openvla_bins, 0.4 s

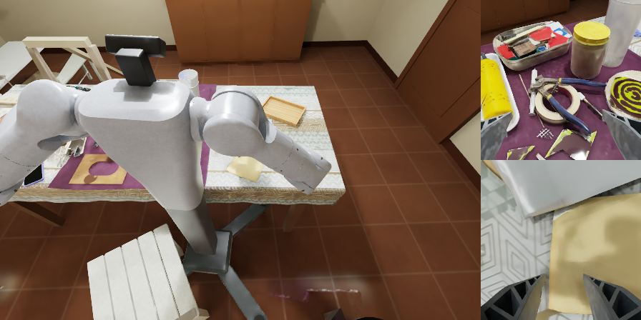R -21 -24 968, 1 53 85, 90 38 -24, 31. L -568 -231 952, 39 -21 90, 88 37 -30, 78. Camera 821, -1 -60 -80

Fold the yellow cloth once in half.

119 133 129 118 130 132 98 128 128 128 128 128 128 255
